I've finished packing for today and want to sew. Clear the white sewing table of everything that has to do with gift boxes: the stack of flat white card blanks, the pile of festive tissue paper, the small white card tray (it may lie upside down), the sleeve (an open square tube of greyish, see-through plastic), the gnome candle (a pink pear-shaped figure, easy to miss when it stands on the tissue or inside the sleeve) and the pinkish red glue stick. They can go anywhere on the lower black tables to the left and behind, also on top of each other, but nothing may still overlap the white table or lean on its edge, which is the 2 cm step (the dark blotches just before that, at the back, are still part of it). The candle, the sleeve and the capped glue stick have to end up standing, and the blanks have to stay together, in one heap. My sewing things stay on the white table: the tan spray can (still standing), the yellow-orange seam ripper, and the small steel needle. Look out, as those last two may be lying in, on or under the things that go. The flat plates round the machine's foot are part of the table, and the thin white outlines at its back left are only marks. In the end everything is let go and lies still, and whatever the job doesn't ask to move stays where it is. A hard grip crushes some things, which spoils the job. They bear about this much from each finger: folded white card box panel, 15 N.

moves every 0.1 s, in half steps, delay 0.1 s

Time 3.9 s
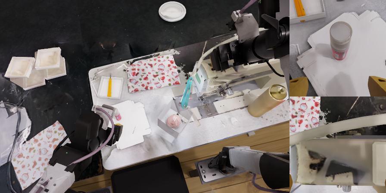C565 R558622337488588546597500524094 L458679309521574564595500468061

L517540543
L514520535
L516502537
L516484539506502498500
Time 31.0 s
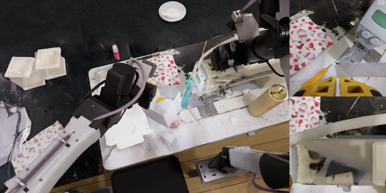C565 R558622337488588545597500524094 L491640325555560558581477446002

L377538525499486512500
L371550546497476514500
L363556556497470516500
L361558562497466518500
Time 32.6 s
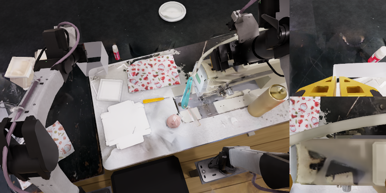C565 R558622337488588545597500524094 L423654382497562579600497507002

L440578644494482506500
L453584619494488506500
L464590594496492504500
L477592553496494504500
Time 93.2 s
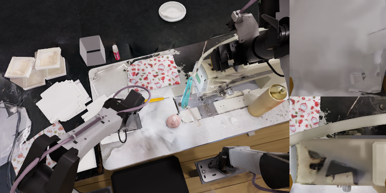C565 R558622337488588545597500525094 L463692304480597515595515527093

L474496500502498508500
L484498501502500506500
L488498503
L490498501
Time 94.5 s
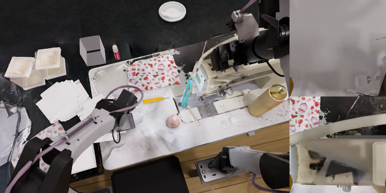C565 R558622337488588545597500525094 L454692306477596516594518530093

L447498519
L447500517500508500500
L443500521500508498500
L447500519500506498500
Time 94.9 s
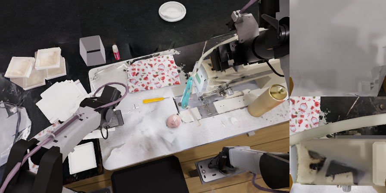C565 R558622337488588545597500525094 L442692309476596516594518530093

L443502519498506498500
L441502524500508498500
L449502521500508498500
L447506521498508496500
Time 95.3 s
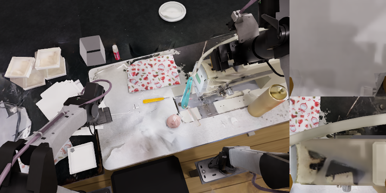C565 R558622337488588545597500525094 L430692312475596516593519531093

L445510523498510496500
L457510523500508494500
L459518524498508496500
L458526529498508494500
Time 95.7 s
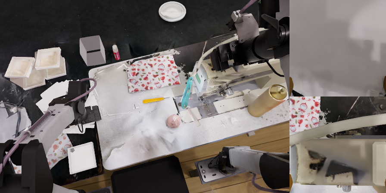C565 R558622337488588545597500525094 L420692314476596517594518530093

L452526529498508494500
L449524525496506496500
L471496518494506498500
L487472513494506498500
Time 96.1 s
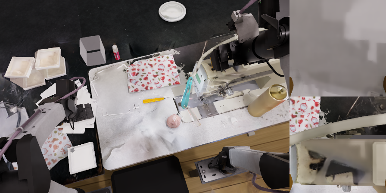C565 R558622337488588545597500525094 L412693317477596517594517530093

L501438512500506498500
L505408524510506499500
L512378525524508501500
L518358525532510502500
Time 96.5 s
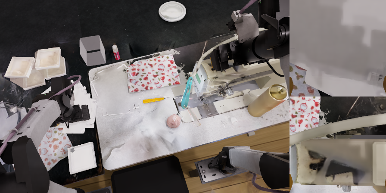C565 R558622337488588545597500525094 L412682313477596514594519527093

L521366519532510502500
L523382519528512502500
L521414519520510501500
L521434519516510501500
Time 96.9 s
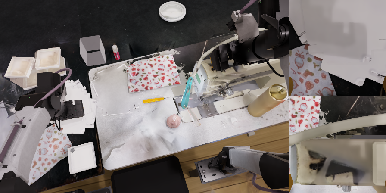C565 R558622337488588545597500525094 L413668312475594524595518527093

L517454521512508499500
L515464521510506497500
L515468523510506497500
L515470523510504497500
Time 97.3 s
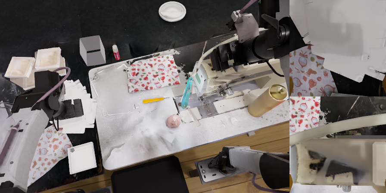C565 R558622337488588545597500525094 L413666312475593525595519526093

L515472521510504497500
L515472521510504497500
L513478517510504497500
L509486512506502498500
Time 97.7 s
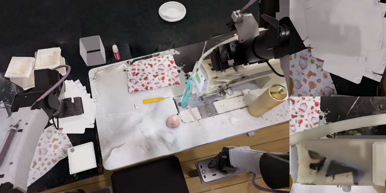C565 R558622337488588545597500525094 L414663314475592528595518525093

L506492506
L506496506
L504500502
hold
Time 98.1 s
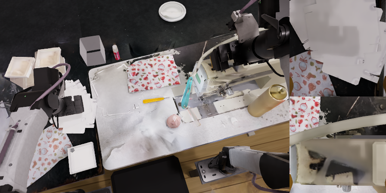C565 R558622337488588545597500525094 L415662315475592530595518524093

hold
hold
hold
L510512491496498496495
L519526481492498492495
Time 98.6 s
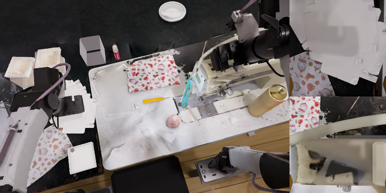C565 R558622337488588545597500525094 L415662315476592530596517524091

L530540470487496487494
L536556460483496483494
L541570449477494481494
L543572445475494481494
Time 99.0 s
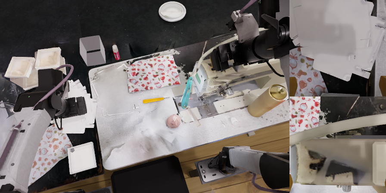C565 R558622337488588545597500525094 L420666312482595526596512524082

L545574445475494481494
L543578441475492481494
L550594435471492478494
L556608431469492476494
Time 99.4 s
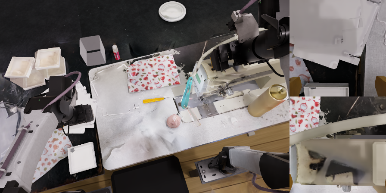C565 R558622337488588545597500525094 L426675305490598517597506526073

L547616443473492482494
L533618454477494487494
L518606463482494493494
L510594465484496495494
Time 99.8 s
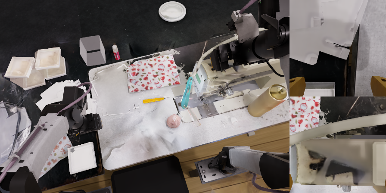C565 R558622337488588545597500525094 L432689302497599511596500527065

L504576468486498497494
L502564468486498499494
L502548468488498499494
L500540466486498501494
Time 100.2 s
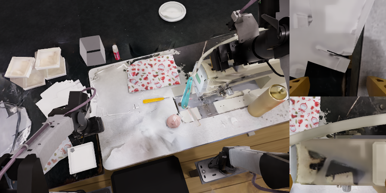C565 R558622337488588545597500525094 L433694302499599511596498528056

L500540464484498501494
L498540464484498503494
L496540462484498503494
L494540462484498503494
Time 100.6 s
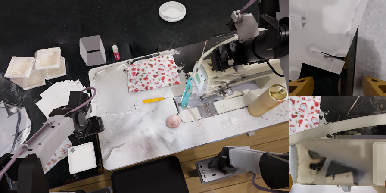C565 R558622337488588545597500525094 L434695302501599512596496528047

L492540462484500505494
L490538461484500505494
L488538461484498507494
L486538461482498507494
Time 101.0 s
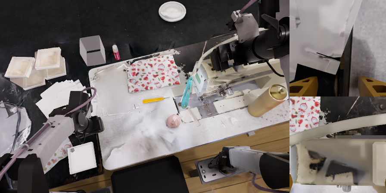C565 R558622337488588545597500525094 L435695303503599512596494528038

L484538459483498509494
L484538459483498509494
L482538459483498509494
L482538459483498511494
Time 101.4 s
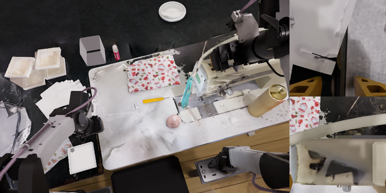C565 R558622337488588545597500525094 L436695303504599513596493527030

L479538457483498511494
L477538457483498511494
L475538457481498513494
L475540457481498513494
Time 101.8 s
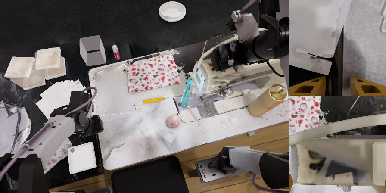C565 R558622337488588545597500525094 L437695303505599513596491527022

L473540458481498515494
L471540456481498515494
L469540456481498515494
L467540456481496517494
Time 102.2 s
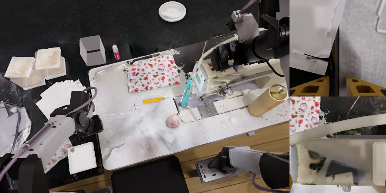C565 R558622337488588545597500525094 L438695303507599513596490526014

L467540454481496517495
L465540454481496517495
L465540454481496517495
L465540454481496519500
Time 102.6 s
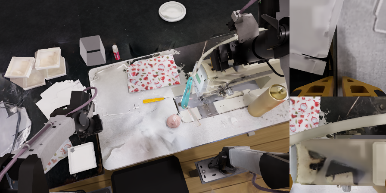C565 R558622337488588545597500525094 L438694303507599514596489526004

L463540454479496519500
L465540454479496517500
L465540456481496517500
L500500500500500500500
L500500500
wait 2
L489492489498500502500
L481484481496498504500
L470490474491498511500
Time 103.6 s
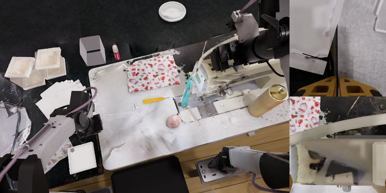C565 R558622337488588545597500525094 L438694302507599511596490527001

L461496476489498517500
L461500484489498517500
L470508494495500514500
L478514501499500510500
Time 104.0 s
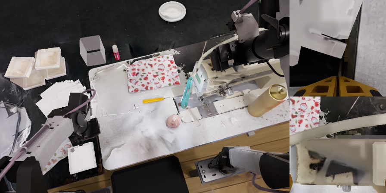C565 R558622337488588545597500525094 L434694298501600506596497528001

L484520501498500508500
L486524499496500506500
L488522493494500504500
L487524491494500504500
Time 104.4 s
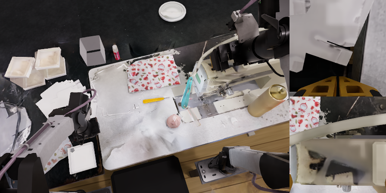C565 R558622337488588545597500525094 L434696299499600506596499529001

L489524491
L489528489
L489524485494500502500
L489520485494500502500
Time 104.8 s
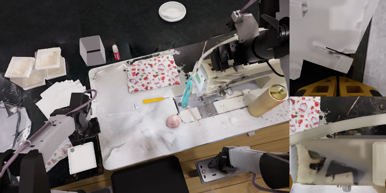C565 R558622337488588545597500525094 L433698300499600506596499528001

L489516487
L489514487
L489514485
L489514485
L491512488
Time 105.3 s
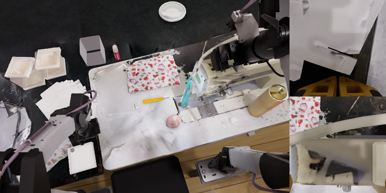C565 R558622337488588545597500525094 L433699299499600505596499529001

L496508494
L498502498
hold
hold
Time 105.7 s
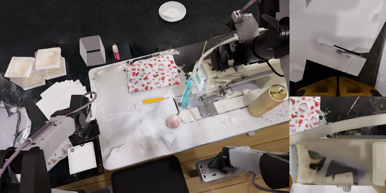C565 R558622337488588545597500525094 L432699298498600504596501528001

hold
L497500512
L496500526
L491498547
L486494567
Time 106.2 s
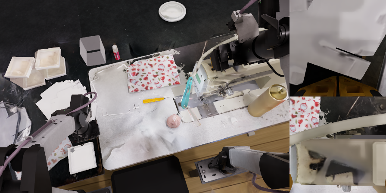C565 R558622337488588545597500525094 L432700299498600503596501529001

L482494575
L481494577
L480494575
L480494573
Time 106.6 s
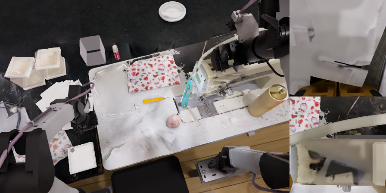C565 R558622337488588545597500525094 L428700310498600503596501529001

L472494566
L465494558
L459496547
L456496539
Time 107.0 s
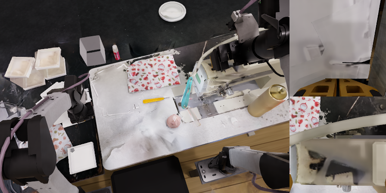C565 R558622337488588545597500525094 L423700319498600504596501530001

L462496530
L467496526
L481496519
L491496515
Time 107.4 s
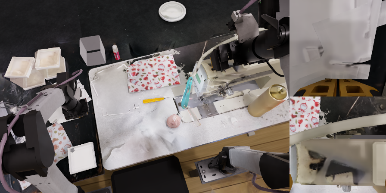C565 R558622337488588545597500525094 L418700322499600504596500529001

L498476508
L500456508
L499430516506502502508
L498406528514502503508
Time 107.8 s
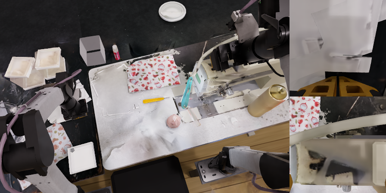C565 R558622337488588545597500525094 L418698320499600499596501528006

L495378542528502506526
L493358556539504508522
L492350561543504509527
L491352557543506509517
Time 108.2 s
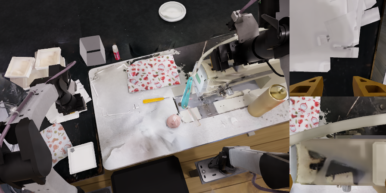C565 R558622337488588545597500525094 L417683325496599511596501527038

L495370546537504510508
L496384536531504508500
L498408528524504507500
L501424522520504505500
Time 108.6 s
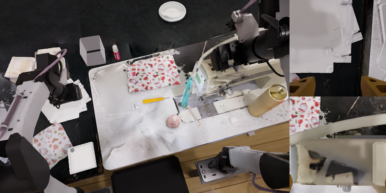C565 R558622337488588545597500525094 L415669330492597525597501526046

L503440516516504503500
L503448514514502501500
L505452512512502501500
L505452512512502501500
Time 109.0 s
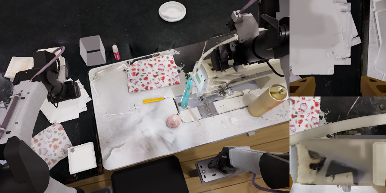C565 R558622337488588545597500525094 L415668331492596526597501525046

L505454512512502501500
L505454512512502501500
L505460510510502501500
L504476506506502500500
L504492502
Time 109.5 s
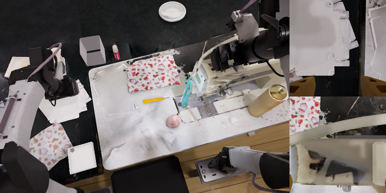C565 R558622337488588545597500525094 L415662332491595531597501525046

L504502500
L504502500
hold
hold
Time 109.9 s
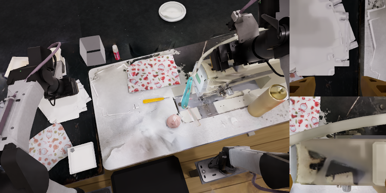C565 R558622337488588545597500525094 L415662332491595531597501525046

L521508511
L539514520502500500500
L576524540504502500505
L600538556504500502505
L614552565502498502506
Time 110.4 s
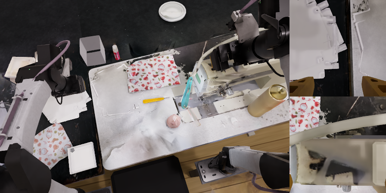C565 R558622337488588545597500525094 L427662337493594535598500519050

L616560567500494502500
L612558567502492502500
L612554569504492502500
L600550564504490504500
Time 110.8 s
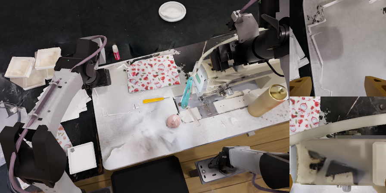C565 R558622337488588545597500525094 L448669348495593537599499515054

L588548557504490504500
L565544546502490504500
L546540537502490504500
L530536528500492504500
